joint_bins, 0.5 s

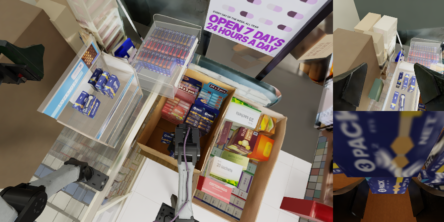R joints 23 169 83 -7 -1 24, 286 -95 16, -5 0 -100, -2 -100 0, 68. L joints 17 71 125 -59 -3 0, 256 315 875, 94 33 -8, 34 -94 0, 87. Camera 159 -87 1228, 27 13 -95, 43 -90 0

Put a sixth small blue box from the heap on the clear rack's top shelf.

128 106 122 112 128 128 187 128 128 128 128 128 128 255
